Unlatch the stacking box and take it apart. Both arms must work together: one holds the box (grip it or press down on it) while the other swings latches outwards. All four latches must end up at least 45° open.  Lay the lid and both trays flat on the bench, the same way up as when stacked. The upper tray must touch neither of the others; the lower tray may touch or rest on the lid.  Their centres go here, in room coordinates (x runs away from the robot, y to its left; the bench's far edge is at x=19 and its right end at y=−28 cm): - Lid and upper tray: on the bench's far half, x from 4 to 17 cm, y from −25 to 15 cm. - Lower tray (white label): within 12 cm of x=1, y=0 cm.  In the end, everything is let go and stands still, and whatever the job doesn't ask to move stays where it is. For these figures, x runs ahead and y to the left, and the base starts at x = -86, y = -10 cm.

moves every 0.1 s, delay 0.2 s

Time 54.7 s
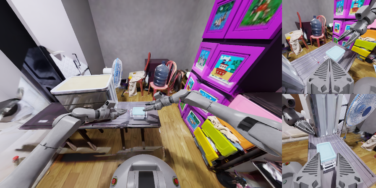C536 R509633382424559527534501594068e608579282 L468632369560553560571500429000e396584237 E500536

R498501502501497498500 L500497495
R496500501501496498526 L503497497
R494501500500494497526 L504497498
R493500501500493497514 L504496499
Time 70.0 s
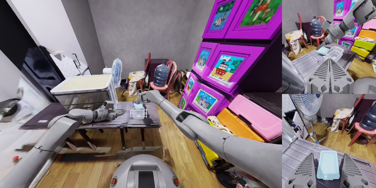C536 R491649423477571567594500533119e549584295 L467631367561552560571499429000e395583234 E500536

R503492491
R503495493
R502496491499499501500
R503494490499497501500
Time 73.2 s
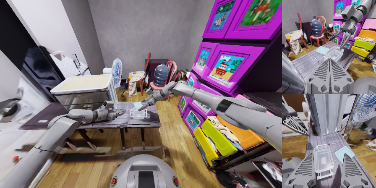C536 R499634389430569517525502597119e596571299 L467631367561552560571499429000e395583234 E500536

R502499496500495500500
R501499497500496500500
R501499498500497500500
R500500497500497500500
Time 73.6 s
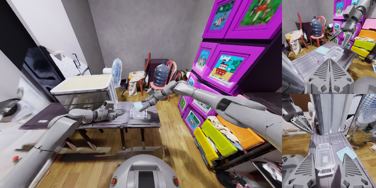C536 R500634387428569511518502598119e596570300 L467631367561552560571499429000e395583234 E500536

R500500497501497500500
R500499497501497500500
R501500497500497500500
R502500498500497500500
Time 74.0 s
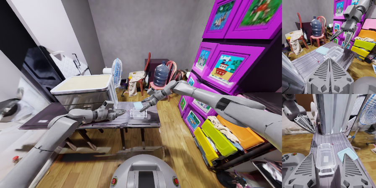C536 R500633385428569509513501599119e595570300 L467631367561552560571499429000e395583234 E500536

R501499499500497501500
R500499499
R500500498500498500500
R500501497500497500500
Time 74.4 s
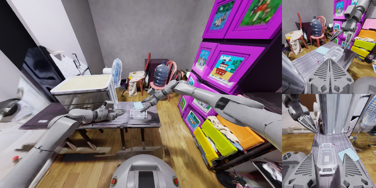C536 R500633385427568506509502600119e595570301 L467631367561552560571499429000e395583234 E500536

R500500498
R500500498500498500500
R501500497500497500500
R501499498500497500500
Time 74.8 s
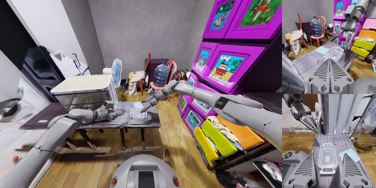C536 R501633383427568503506501600119e594569301 L467631367561552560571499429000e395583234 E500536

hold
hold
Re502496502
Re502496502
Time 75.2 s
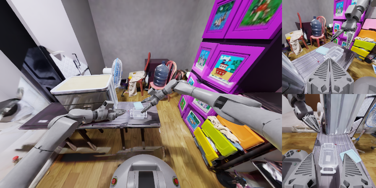C536 R501633383427568501503501600119e593569302 L467631367561552560571499429000e395583234 E500536

R499496502
R499498501
hold
hold
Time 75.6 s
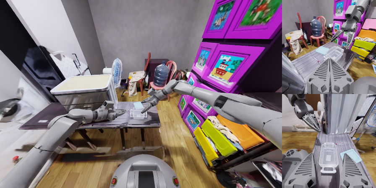C536 R501633382427569501502501600119e594568302 L467631367561552560571499429000e395583234 E500536

hold
hold
hold
R500502499
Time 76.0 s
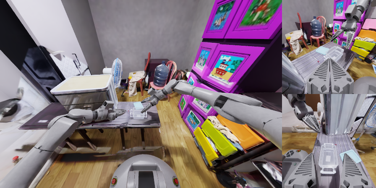C536 R501633383427568501503501600119e594568302 L467631367561552560571499429000e395583234 E500536

hold
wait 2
R496505500
R492509500500500499500
R489512499500499498500
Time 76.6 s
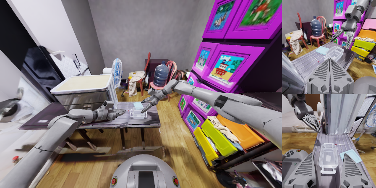C536 R501633383427568501503501600119e594568302 L467631367561552560571499429000e395583234 E500536

R489513499500500497500
R490513500500500497500
R491513500
R492513501500500497500
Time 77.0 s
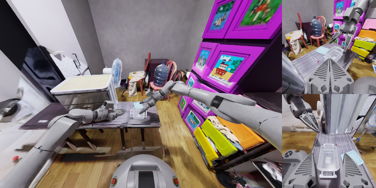C536 R496636383428569501503501600119e591569303 L467631367561552560571499429000e395583234 E500536

R493512501
R494511500
R496511501
R496512500
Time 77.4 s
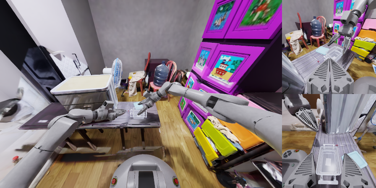C536 R492640383429571501503501600119e587570304 L467631367561552560571499429000e395583234 E500536

R496511499
R496511498
R497510498
R499508498500500498480
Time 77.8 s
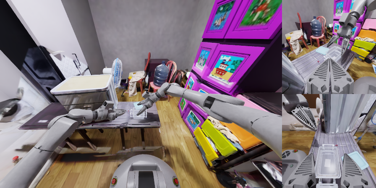C536 R491642383429571501503501600119e585571305 L467631367561552560571499429000e395583234 E500536

R500506498500500498480
R501506498499500499492
R502505499
R502504498
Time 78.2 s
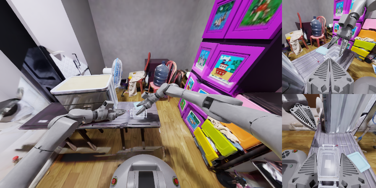C536 R490643383430571502503501600097e584571305 L467631367561552560571499429000e395583234 E500536

R501504498
R501504499
R501503499500500499480
R501502499500500500480
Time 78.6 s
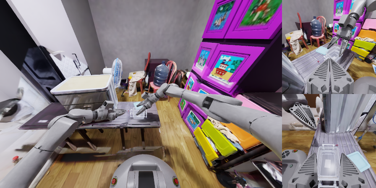C536 R490644383430572501503501600098e583571305 L467631367561552560571499429000e395583234 E500536

R501502500500500500488
R501501501500500500488
R501501501500500500488
R501495501
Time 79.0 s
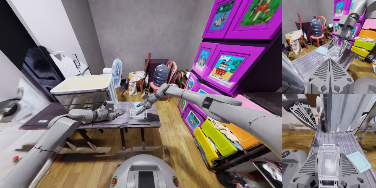C536 R490644383430572501503501600091e584571304 L467631367561552560571499429000e395583234 E500536

R501489501
R501485501
R500483503
R499487504
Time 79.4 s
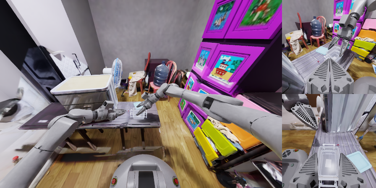C536 R490644382431572500502502600091e584571304 L467631367561552560571499429000e395583234 E500536

R498491504
R498493503
R498493503
R498493503
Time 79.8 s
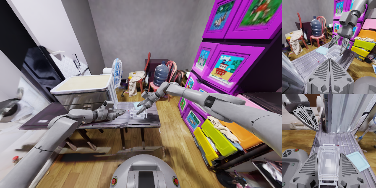C536 R490642382431573501502501600091e585570305 L467631367561552560571499429000e395583234 E500536

R498493503
R499495502
R499497501
hold
hold
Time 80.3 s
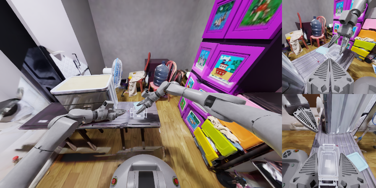C536 R490640383431572501503501600091e586569305 L467631367561552560571499429000e395583234 E500536

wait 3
R504501505500505500490
R508501509500510500490
R512505509499512499490
R509507504499508499490
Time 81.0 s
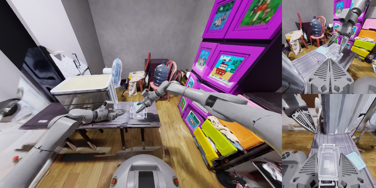C536 R491638385430572505507501600091e587569304 L467631367561552560571499429000e395583234 E500536

R508506505500508500490
R509505508500511500490
R512507508499512500490
R509507503499508500490
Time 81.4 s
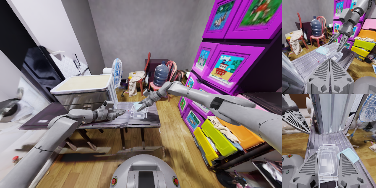C536 R494638389432572515521500598091e591571302 L467631367561552560571499429000e395583234 E500536

R509508504499508499490
R510506507499511499490
R511506508499512500490
R508507503499508500490
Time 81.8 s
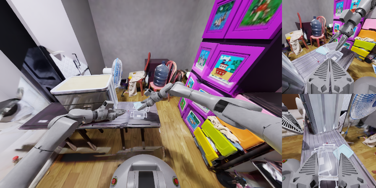C536 R498638392434572524535500594091e594572299 L467631367561552560571499429000e395583234 E500536

R508508503499508499490
R509506507499510500490
R511507507499511500490
R508508503499508499490
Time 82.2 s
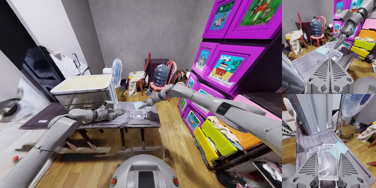C536 R501638396438571533548501588091e595574297 L467631367561552560571499429000e395583234 E500536

R507508503499508499490
R508506507500511500490
R509507507499512500490
R505509501498507500490
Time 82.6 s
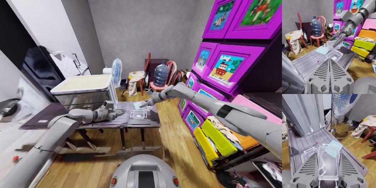C536 R506638400444571542560500580091e595577295 L467631367561552560571499429000e395583234 E500536

R505507502499507500490
R508505507500510500490
R509507506499512500490
R504508501499508500490e489512494
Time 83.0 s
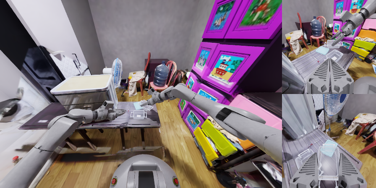C536 R509639404450571549570501571091e593580293 L467631367561552560571499429000e395583234 E500536

R504508502499507500490
R508508506499510499490
R509507507499512500490
R503508502499507500490
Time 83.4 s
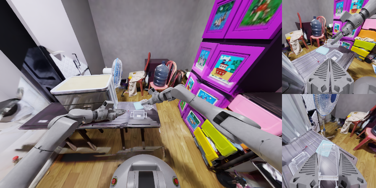C536 R513639407457571556580501560091e590584292 L467631367561552560571499429000e395583234 E500536

R504509502499507500490
R508506506499511500490
R508507506499512500490
R503508502499507500490
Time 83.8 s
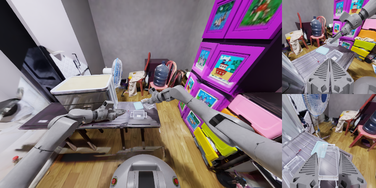C536 R516639411465571561587501549091e585587291 L467631367561552560571499429000e395583234 E500536

R503511502499505500490
R507511505499505500490
R508511507499505500490e498500501
R508509509500505500490e498499502
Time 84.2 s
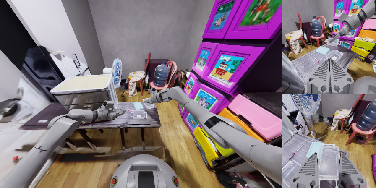C536 R519641413472572564592501539091e580589290 L467631367561552560571499429000e395583234 E500536

R506508508500505500490
R505508507
R502509505
R503509505
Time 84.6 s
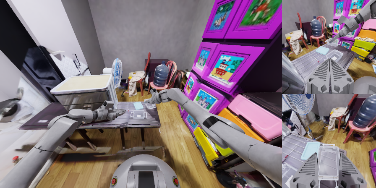C536 R523644416476572565594501533091e579589290 L467631367561552560571499429000e395583234 E500536

R504508505
R504507505
R504507505
R504507504
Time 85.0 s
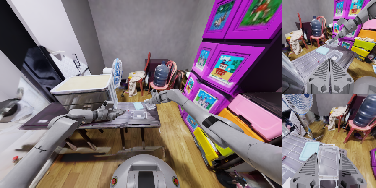C536 R523647417476572565595503533091e578589291 L467631367561552560571499429000e395583234 E500536

R504506504
R503506504
R503505504
R503505503
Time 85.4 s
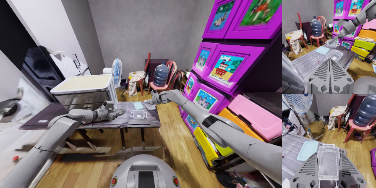C536 R524649418476572565595503532091e579589291 L467631367561552560571499429000e395583234 E500536

R503505503
R503505503
R503504503
R502503503
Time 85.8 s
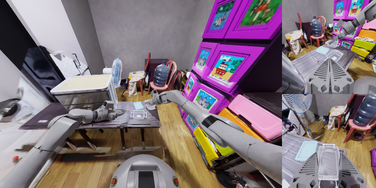C536 R525650419476572565595503532091e579588291 L467631367561552560571499429000e395583234 E500536

R502504503
R502504502
R502504502
R502504502
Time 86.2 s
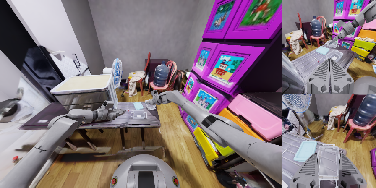C536 R525651419476572565595503532091e579588291 L467631367561552560571499429000e395583234 E500536

R502504502
R502504503
R502504503
R502503503
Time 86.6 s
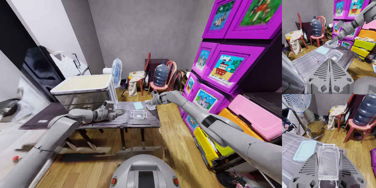C536 R526652419476572565595503532091e579588291 L467631367561552560571499429000e395583234 E500536

R502503502
R501503502
R501502501
R501502501
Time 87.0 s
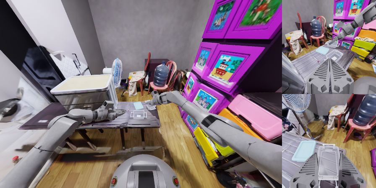C536 R526653420476572565595503532091e579588291 L467631367561552560571499429000e395583234 E500536

R501502501
R501502501
hold
hold
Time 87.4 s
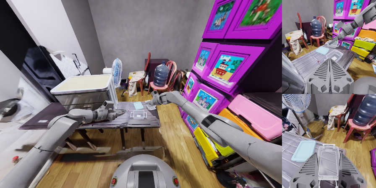C536 R526653420476572565595502532091e579588291 L467631367561552560571499429000e395583234 E500536

hold
R500502500500500500524
R500502500500500500524
R501497497500500500520
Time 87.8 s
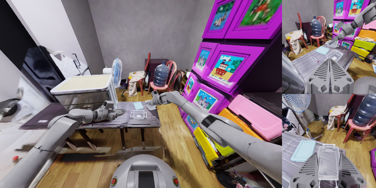C536 R526653420476572565595502532093e579588291 L467631367561552560571499429000e395583234 E500536

R502491494500500500506
R503490491
R503490490
R503491490
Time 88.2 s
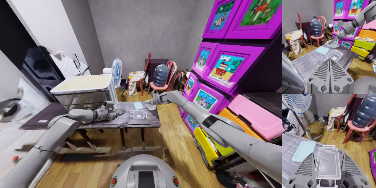C536 R527650420477571566595501533115e580588291 L467631367561552560571499429000e395583234 E500536

R503491491
R503491490
R503490490
R503490490
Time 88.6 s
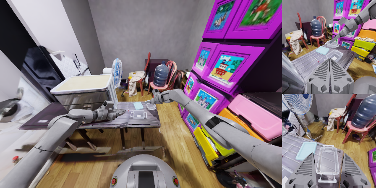C536 R528645417477571566595501533115e582589289 L467631367561552560571499429000e395583234 E500536

R502490490
R501496493
R500501496
R500502497
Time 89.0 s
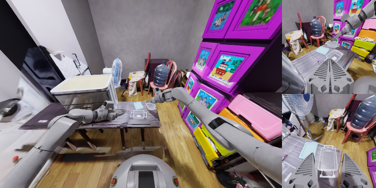C536 R529640414477571566595501532115e583589289 L467631367561552560571499429000e395583234 E500536

R500502497
R500502498
hold
hold
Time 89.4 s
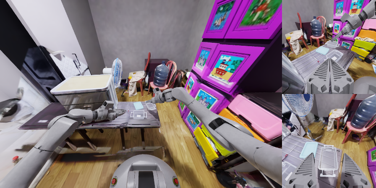C536 R528640414477571566595501533115e584589288 L467631367561552560571499429000e395583234 E500536

hold
hold
hold
hold
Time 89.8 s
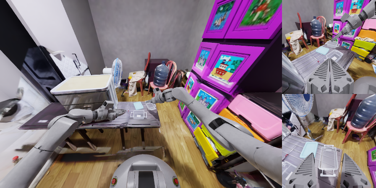C536 R528640414476572566595501532115e584589288 L467631367561552560571499429000e395583234 E500536

hold
hold
hold
hold
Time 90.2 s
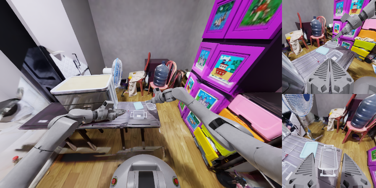C536 R529640414477572566595501532115e584589288 L467631367561552560571499429000e395583234 E500536

hold
hold
hold
hold
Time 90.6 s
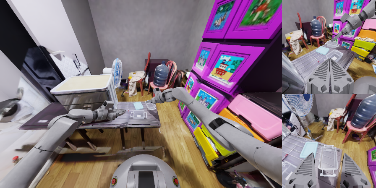C536 R529640414477572566595501532115e584589288 L467631367561552560571499429000e395583234 E500536

done
